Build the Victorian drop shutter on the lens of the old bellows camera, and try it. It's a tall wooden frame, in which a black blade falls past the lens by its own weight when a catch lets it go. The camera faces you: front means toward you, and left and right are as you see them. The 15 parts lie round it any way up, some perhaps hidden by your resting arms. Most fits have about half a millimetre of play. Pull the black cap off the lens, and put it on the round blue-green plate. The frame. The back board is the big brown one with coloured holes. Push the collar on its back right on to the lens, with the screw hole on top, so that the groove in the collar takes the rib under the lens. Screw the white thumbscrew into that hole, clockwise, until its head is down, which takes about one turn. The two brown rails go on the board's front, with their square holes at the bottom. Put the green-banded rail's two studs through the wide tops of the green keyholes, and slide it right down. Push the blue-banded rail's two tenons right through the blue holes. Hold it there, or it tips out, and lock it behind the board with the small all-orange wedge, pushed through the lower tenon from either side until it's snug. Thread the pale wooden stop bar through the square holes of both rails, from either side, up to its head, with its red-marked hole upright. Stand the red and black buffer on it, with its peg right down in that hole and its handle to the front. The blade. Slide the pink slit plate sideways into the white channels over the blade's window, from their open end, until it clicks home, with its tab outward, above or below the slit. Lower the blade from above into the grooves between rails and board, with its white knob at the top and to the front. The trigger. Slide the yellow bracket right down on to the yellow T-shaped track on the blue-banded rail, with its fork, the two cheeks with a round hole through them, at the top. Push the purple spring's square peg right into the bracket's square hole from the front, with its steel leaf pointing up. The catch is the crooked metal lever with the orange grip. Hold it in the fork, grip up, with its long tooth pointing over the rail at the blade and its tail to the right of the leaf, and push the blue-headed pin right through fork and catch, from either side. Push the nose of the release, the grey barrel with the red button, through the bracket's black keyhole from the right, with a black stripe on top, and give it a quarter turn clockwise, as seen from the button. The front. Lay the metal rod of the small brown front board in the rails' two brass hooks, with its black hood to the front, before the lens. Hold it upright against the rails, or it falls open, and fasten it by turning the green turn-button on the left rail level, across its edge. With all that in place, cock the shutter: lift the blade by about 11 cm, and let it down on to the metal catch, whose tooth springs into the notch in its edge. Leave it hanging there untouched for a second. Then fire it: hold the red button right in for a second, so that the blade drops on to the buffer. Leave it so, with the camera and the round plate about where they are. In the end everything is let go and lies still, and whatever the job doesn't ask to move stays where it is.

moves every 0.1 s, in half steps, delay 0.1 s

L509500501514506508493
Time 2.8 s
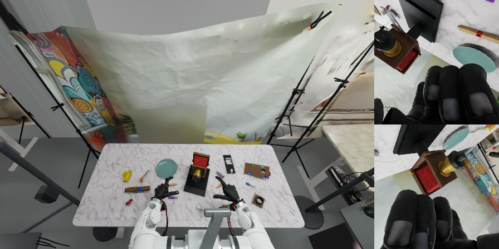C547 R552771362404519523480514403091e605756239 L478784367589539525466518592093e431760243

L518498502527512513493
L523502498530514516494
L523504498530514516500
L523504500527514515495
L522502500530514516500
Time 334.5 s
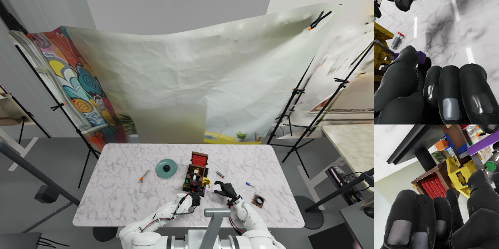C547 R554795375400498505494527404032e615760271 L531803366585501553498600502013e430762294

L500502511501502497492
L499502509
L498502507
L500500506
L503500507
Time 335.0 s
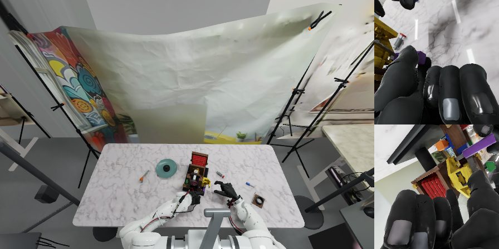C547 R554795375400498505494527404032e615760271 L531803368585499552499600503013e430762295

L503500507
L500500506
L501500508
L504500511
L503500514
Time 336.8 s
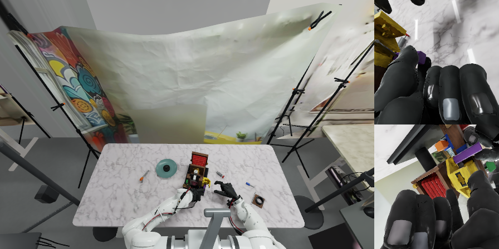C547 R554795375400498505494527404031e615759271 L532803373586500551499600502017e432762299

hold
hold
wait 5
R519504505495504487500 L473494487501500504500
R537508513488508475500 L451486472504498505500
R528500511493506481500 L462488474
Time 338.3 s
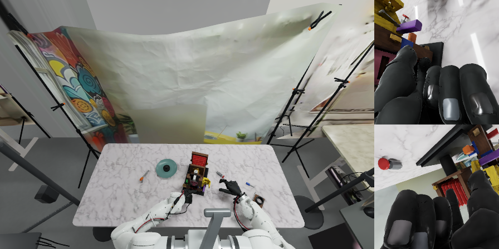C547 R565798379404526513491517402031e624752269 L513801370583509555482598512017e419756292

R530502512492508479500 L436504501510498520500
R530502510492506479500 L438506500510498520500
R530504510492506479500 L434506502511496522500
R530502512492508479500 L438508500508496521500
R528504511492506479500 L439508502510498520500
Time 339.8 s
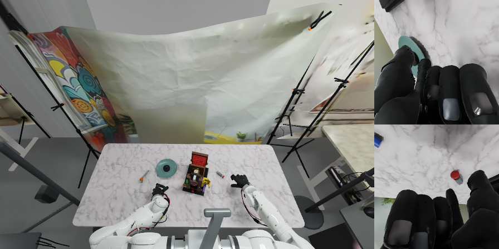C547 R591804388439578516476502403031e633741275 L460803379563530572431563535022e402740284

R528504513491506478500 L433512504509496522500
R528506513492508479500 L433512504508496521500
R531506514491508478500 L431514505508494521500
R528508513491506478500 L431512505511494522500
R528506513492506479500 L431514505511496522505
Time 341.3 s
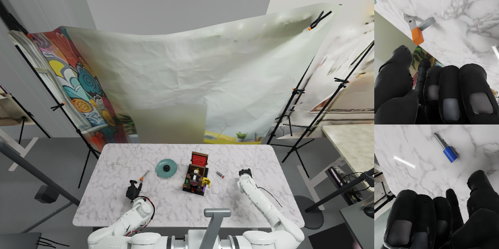C547 R614809397494600501458499409031e627744294 L409807388534533588406505535026e402740284

R525510510492506479500 L499516526503498507500e524534508
R523512508490506480500 L497518525502498506500
R515508505494504490500 L497510514
R505512502498502494500 L500506504
R502518499498502494500 L502506499
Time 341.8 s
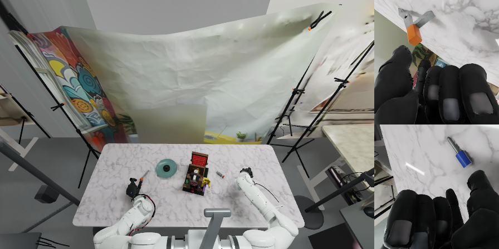C547 R619811399507600496454500411031e623745299 L409809393532532589406500534026e406744286

R499520498496502495500 L504504499
R502516499498502494500 L504504499
R503514501498502494500 L504504499
R500516500 L503504497e505508490
R500512500499502496500 L503504497e505510490
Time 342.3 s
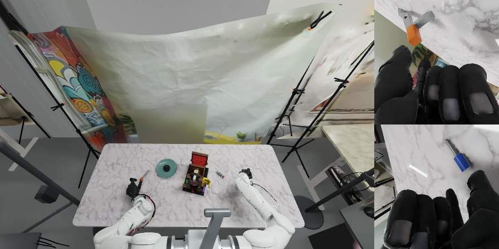C547 R619815399511599494453500412031e621747301 L409809393533532589406499535026e406745285

R500506500 L500506496
L501504497
L504506499
L503506497
L503506497
L501504497
L501504497
L501504497
L501504497
L501504497
L501504497
hold
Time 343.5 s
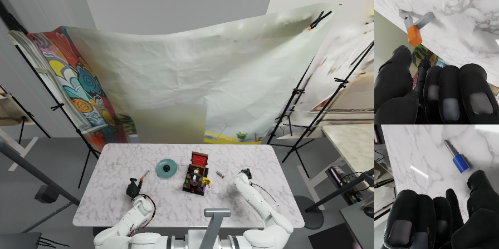C547 R619816399512599494452500412031e620748301 L409809392533533589406500534026e406746284

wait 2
R513512490
R524522484
R529524480497500499500
R519522488
R512522493
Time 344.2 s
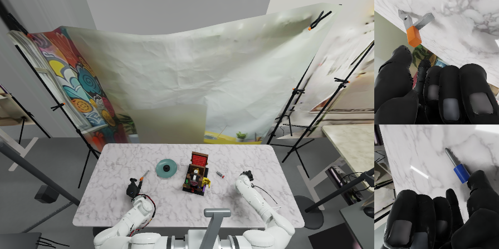C547 R623820397513599493453500412031e621748299 L409809392533533589406500534026e406746284

R506522493
R504518494499498503500
R503514497
R505514496
R501516497
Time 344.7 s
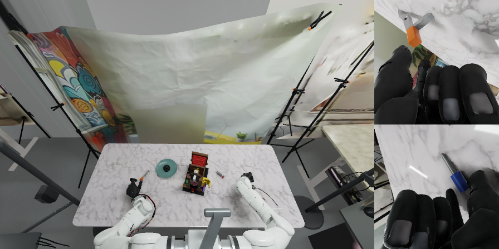C547 R624824396512599493453500412031e620749299 L409809392533533589406500534026e406746284

R499516498
R500510500500500500470
R501506497499500498470
R501502497499500498492
R499502498500500500492
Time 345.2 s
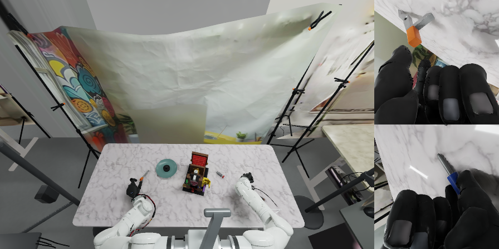C547 R624826396513599493453500412012e620749299 L409809392533533589406500534026e407746285

R499502498500500500492
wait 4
L507504519
L512508536
L511502539
L504508526
L503514518
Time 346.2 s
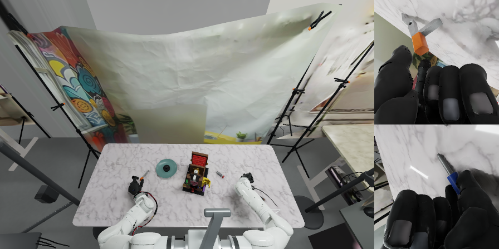C547 R624826396513599493453500412012e620749299 L411811398533533589406501534026e410749288

L503514514
L501510513
L502506510
L500508506
L500510504
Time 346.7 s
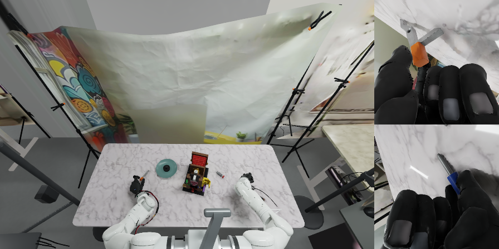C547 R624826396513599493453500412012e620749299 L412815401533533589406501534026e413751290

L499512503
L499506503
L499502503501500502472
L499498503503500501472
L499498503502500499491
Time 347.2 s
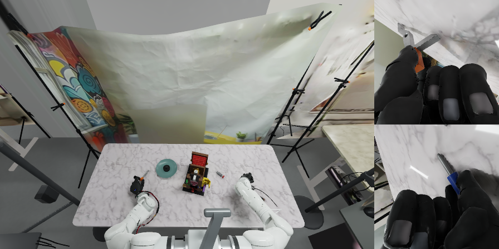C547 R624826396513599493453500412012e620749298 L412817401532533589406500534014e414752291

L498498501500500500491
L498498501500500500491
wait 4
R500470500503496503492 L500464500499504503491
R500438500508492503492 L500432500498508505491
R487434501519486504492 L514422499495518508491
R466452496524480506492 L535430495491526510491
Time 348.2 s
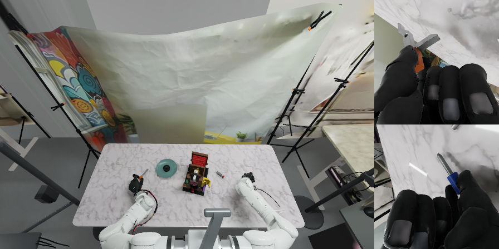C547 R624818395511599500458505409012e625746294 L412807400537537585408498540014e408745289

R466474490517482506492 L534448493495522508491
R467472491517484506492 L536448494495522508491
R461470489521482505492 L541446490491526510491
R463476488519484504492 L535446495493522509491
R463476488517484506492 L536448494493520509491
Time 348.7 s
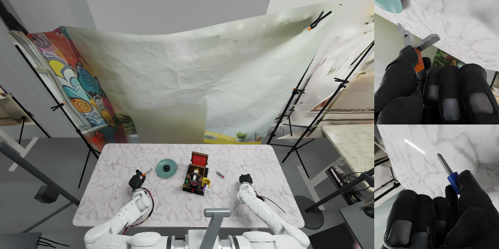C547 R613813390505599516473517405012e631741285 L421794398550547573419494559014e398732285

R461470489522480507492 L542442492494524511491
R466474490519484505492 L536446494495522510491
R464478486517484504492 L538448494493522509491
R458474486521482505492 L544446492491524510491
R465478488519484505492 L536446494495520508491
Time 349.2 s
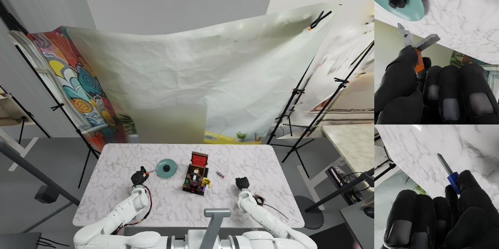C547 R603808386496594533487532406012e634738278 L431781396559557557434493575014e394721282

R465478488519484505492 L538450494497522508491
R463472488521482505492 L545446493495526508491
R463478488517484504492 L541450495496522506491
R465478488519484504492 L543448496498524505491
R461474487523482504492 L549448494496528506491
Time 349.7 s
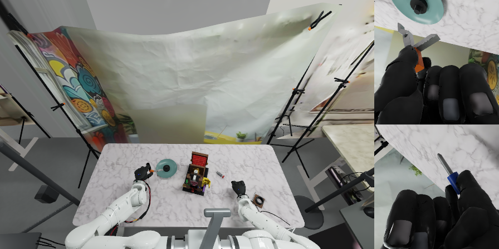C547 R593804382485588546500546411012e635736274 L442771394565564540451494587014e391713280

R465478488519484504492 L542450497500522504491
R463480488517484504492 L543452496500522504491
R458476486521480505492 L553454492496528506491
R465480488519484505492 L545454495498524505491
R467484487517486504492e490516480 L544454498500522504491
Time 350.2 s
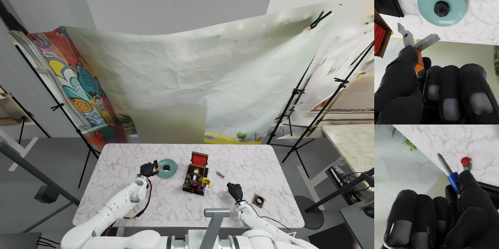C547 R582799377472578556511560421012e635737270 L454760391569569522472497596014e391710280

R460480485519482505492e488520479 L554454494498526505491
R468482489519484504492 L550458496499524503491
R470482490519486504492 L551458498499524503491
R463480487521482505492 L556460495496526506491
R465484488519484504492 L551458498498524505491
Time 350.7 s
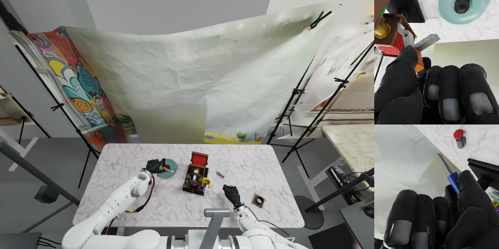C547 R571795372459566562519573435012e632741267 L467751389569572503495501600014e392711284

R470486490516486502492 L551460498500518506491
R468482489517484504492 L557462497502516510491
R465482488519484504492 L568460493502518510491
R479488495511490502492 L544470498502512506491
R479488495511490502492 L544474498502512506491
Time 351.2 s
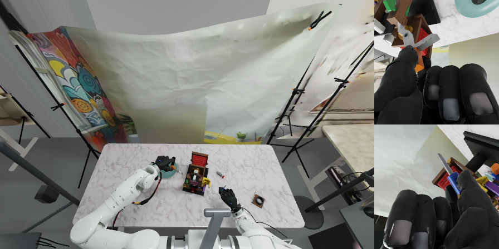C547 R563792368448557564523581447012e629745267 L481744387563577492510502599014e395715293

R470482494519486504492 L556474495501516508491
R463484488519484505492 L570468492501520508491e522504558
R481490495511490502492 L543480496502512506491e514496537
R479488495511490502492 L543486496503512507491
R469482493516486502492 L559490492500516511491
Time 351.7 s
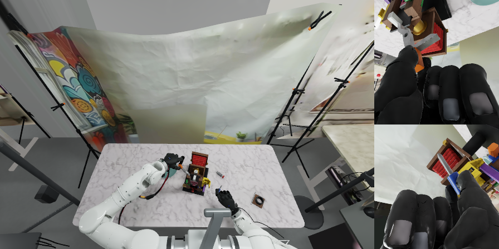C547 R555789365439547564525588460012e626749267 L493739385556582484522504597014e399717303

R463482488519484504492 L576484490500520511491
R479488495513490501492 L546488497500512506491
R479490495511490502492 L546494497503508507491
R469484493517486504492 L558502495503508514491
R461484489519484505492 L577502487504510516491
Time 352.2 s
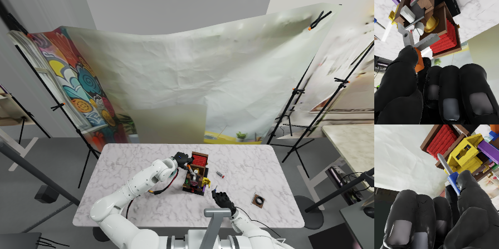C547 R547785362429536560526593475012e623753269 L509738383545586478533506594014e407718315

R479490495511490502492 L547500495502506510491
R479490495511490502492 L545508495504500511491
R470484490518486502492 L556518495508492516491
R463484488519484504492 L573522484509494518491
R480490497511490502492e479516508 L547514488505498513491
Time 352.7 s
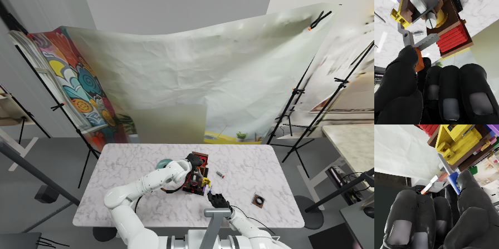C547 R538782358420525555524597490012e618757272 L523741381534593484530506595014e420717328

R493496503 L544516492505498513491
R505496507 L553524499508492516491
R504498505 L570532488509494518491
R504498505 L542522492504496511491
R502498506 L538520494505496513491
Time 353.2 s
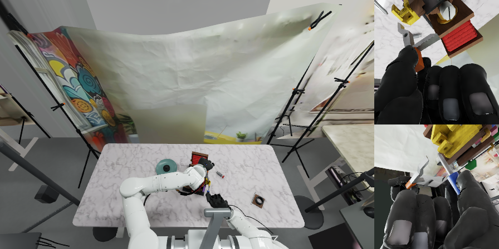C547 R537782358419525554524597492012e616759273 L536747379522597489526504596014e435713337

R502496506 L540522499508494514491
R501496504 L548524492508498514491
R501496504 L533522498507496512491
R502496506 L527516498505496509491
R502496506 L515508501502498506491
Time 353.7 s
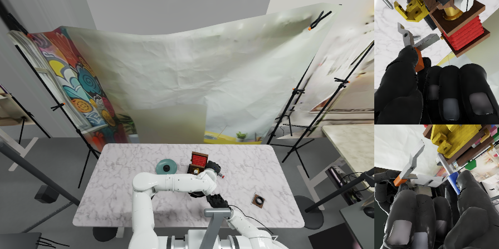C547 R537782358419525554524597492012e616759273 L545753378512599496521502598014e447711342

R502496506 L503508503501498504491
R502496506 L496512506e504518499
R502496506 L495514504501498504491e501522497
R501496504 L496516501
L498512501503500501491
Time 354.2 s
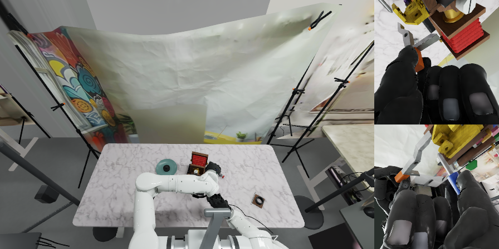C547 R537782358420524554524597493012e616759273 L544756378509600496520502598014e450712342

L496512501
L496512501501500502491
L499506503
Le502512499
Le501512497
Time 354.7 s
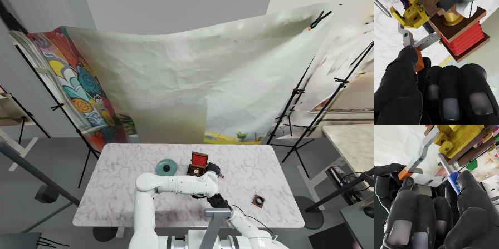C547 R537782358420524554524597493012e616759273 L544758379507600498520501598014e450714342

hold
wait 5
L496502501
L492506501500502500491
L490508502
L491510499500504500491
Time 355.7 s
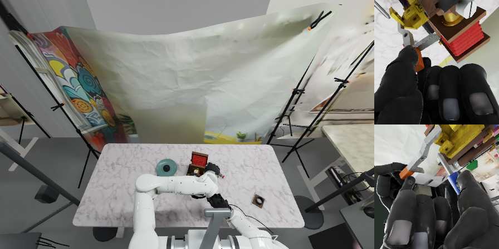C547 R537782358420524554524597493012e616759273 L543758379508600497520501598014e449716341

L491512499
L490514502e489522494
L492512501e493522494
L491512499
L490510502
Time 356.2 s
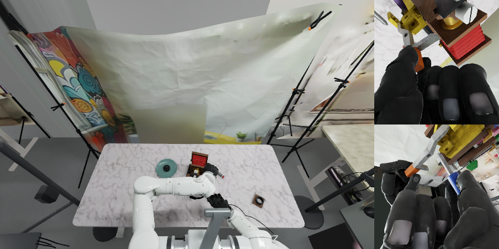C547 R537782358420524554524597493012e616759273 L541761379508600497522501598014e446719340

L493510503
L493510503
L490512502
L490512502
L492512501
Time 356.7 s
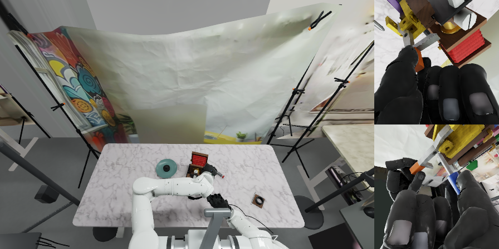C547 R537782358420524554524597493012e616759273 L539764380508600497522501598014e444721339

L492512501
L494514500
L496516500e497518493
L498512501e498518494
L497508499
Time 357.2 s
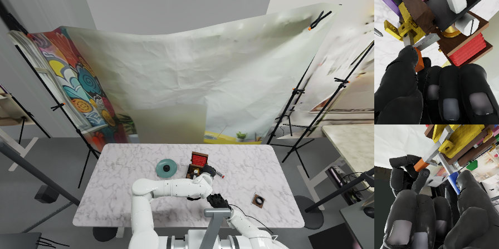C547 R537782358420524554524597493012e616759273 L538767380508600497522501597014e443723338

L496506501
L496506501
L496508501
L496506501
L494506502
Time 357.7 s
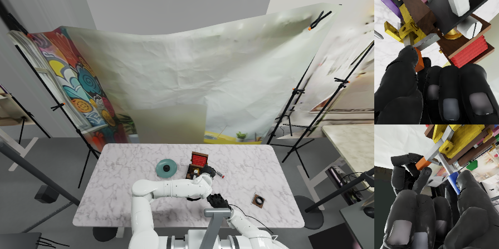C547 R537782358420524554524597493012e616759273 L538768380508600497522501598014e443724337

L494506502
L496504501
L496504501
L496502501
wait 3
R480504493497496493492
R465506488495492487492
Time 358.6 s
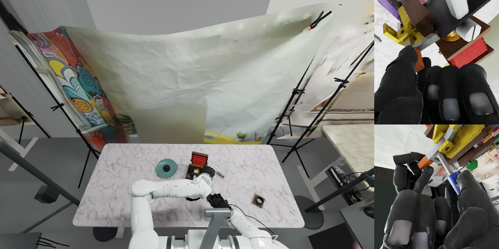C547 R536782358420527554527596492012e617758273 L537768381508600497522501598014e442724337

R462502485496490489492
R468502489495492491492
R477502492496494495492
R492500501
R500502511499498498492
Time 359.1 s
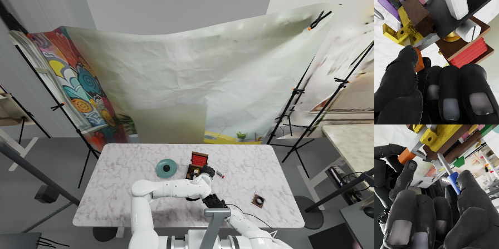C547 R530783356419534548534594491012e618757274 L537768381508600497522501598014e442724337

R503502514
R503502514
R504502516497500499492
R504500516
R504500509
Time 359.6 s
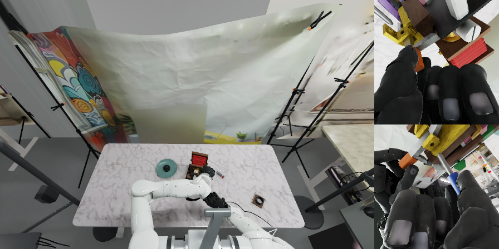C547 R530783360419535547536593491012e618757276 L537768381508600497522501598014e442724337

R501502504
hold
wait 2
R503502507
R502502512500498500492
R502500510
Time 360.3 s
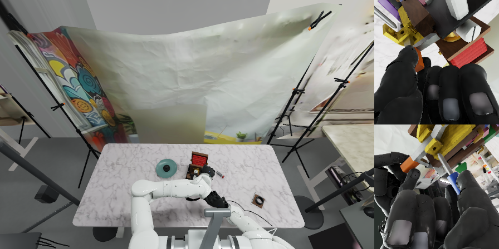C547 R531783361419536547536593491012e618757277 L537768380508600497522501598014e442724337

R503500507
R502500506
R502500506
R502498506
R500498506
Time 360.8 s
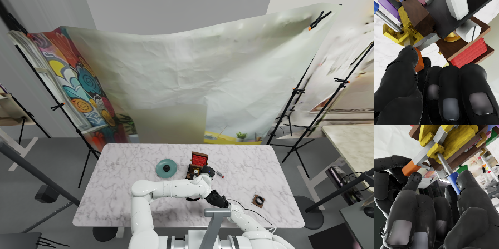C547 R532783363419536547536593491012e618757278 L537768380508600497522501598014e442724337

R500498506
R502500510
R505500513
R505500513
R503502514
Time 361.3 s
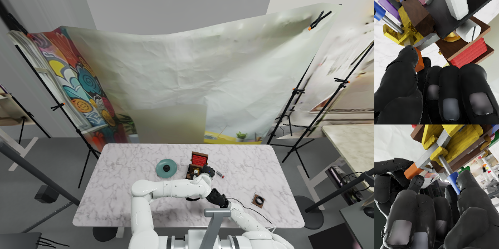C547 R532783365419536547536593491012e617758280 L537768381508600497522501598014e442724337

R503502514
R503502514
R503502514
R505502513
R504502511
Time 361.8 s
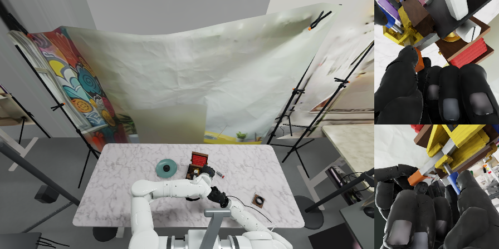C547 R533783369419535547536593491012e616758282 L537768381508600497522501598014e442724337

R502500512
R503500514
R503502514
R504502511
R504502511
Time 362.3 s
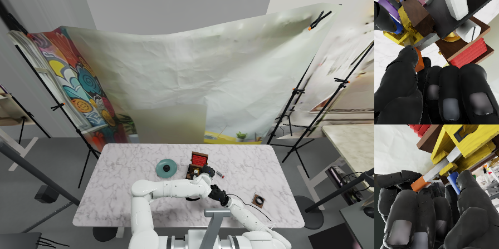C547 R534782372419536547536593491012e615758283 L537768381508600497522501598014e442724337

R504502509
R503500507
R502500506
R503502507
R502502506
